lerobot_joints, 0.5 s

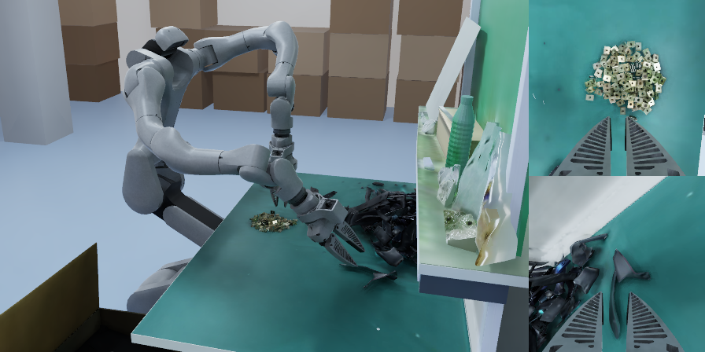R joints -27 -44 -21 -60 94 -61 -20, 722 -329 67, 59 31 -75, -21 -84 -51, 41. L joints -40 12 122 -102 -101 60 -4, 396 5 49, 0 0 -100, -99 -13 0, 23. Camera 964 -1733 812, -32 88 -34, 94 34 0
{"right_j1.pos": -26.6, "right_j2.pos": -43.5, "right_j3.pos": -21.3, "right_j4.pos": -59.6, "right_j5.pos": 93.9, "right_j6.pos": -61.5, "right_j7.pos": -19.9, "right_grip.pos": 35, "left_j1.pos": -40.2, "left_j2.pos": 12.3, "left_j3.pos": 121.6, "left_j4.pos": -102.3, "left_j5.pos": -101.0, "left_j6.pos": 60.4, "left_j7.pos": -4.2, "left_grip.pos": 20}

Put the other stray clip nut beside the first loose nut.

{"right_j1.pos": -26.6, "right_j2.pos": -43.5, "right_j3.pos": -21.3, "right_j4.pos": -59.6, "right_j5.pos": 93.9, "right_j6.pos": -61.5, "right_j7.pos": -19.9, "right_grip.pos": 35, "left_j1.pos": -37.5, "left_j2.pos": 11.4, "left_j3.pos": 122.9, "left_j4.pos": -101.1, "left_j5.pos": -99.4, "left_j6.pos": 58.8, "left_j7.pos": -3.6, "left_grip.pos": 14}
